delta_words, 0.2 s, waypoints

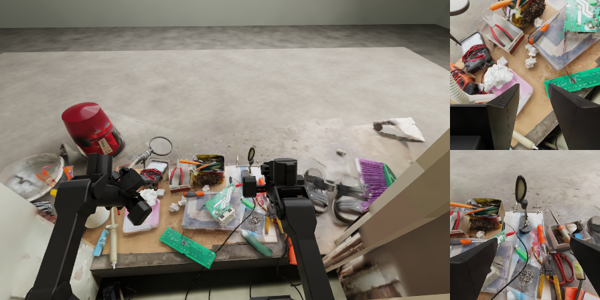R 144 561 405, -6 61 79, 100 2 6, 86. L -279 593 351, 24 86 46, 75 14 -65, 33. Camera 858, 0 72 70, 100 0 0

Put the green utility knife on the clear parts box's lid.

R right 0 L left 34 up 31 near 35 tipaway 2 ccw 9 tipright 2 open 1
